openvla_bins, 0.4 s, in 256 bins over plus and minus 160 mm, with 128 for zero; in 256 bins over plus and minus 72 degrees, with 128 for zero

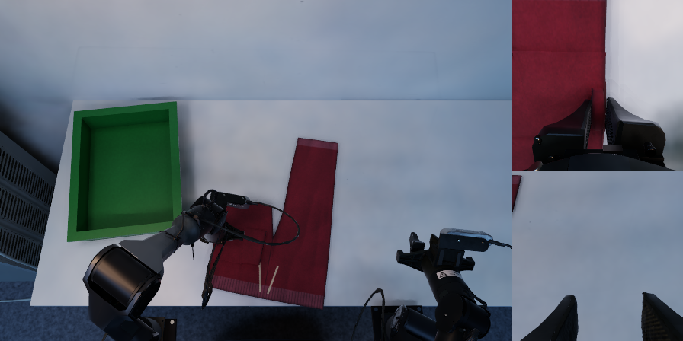R 357 146 868, 7 -41 91, 99 9 -4, 34. L -99 169 1048, 0 35 94, -98 -17 7, 12. Camera 1063, 0 -36 -93

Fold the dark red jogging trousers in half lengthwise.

128 128 128 128 128 128 87 128 127 128 128 128 128 0
